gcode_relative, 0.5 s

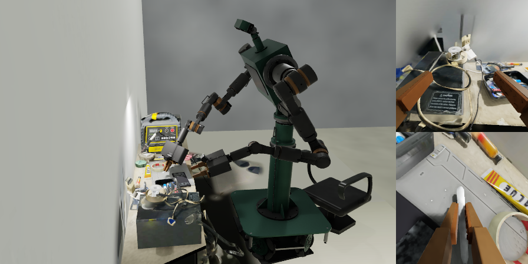R 551 27 46, 47 35 -81, 73 -67 14, 7. L 429 436 227, 94 2 -34, 2 -100 -2, 72. Camera 550 1778 898, -9 -93 -34, -99 10 0

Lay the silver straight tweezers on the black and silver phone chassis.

T1 G91 G1 X-21.2 Y15.7 Z-1.4 A1.3 B1.5 C-0.2 S5.0
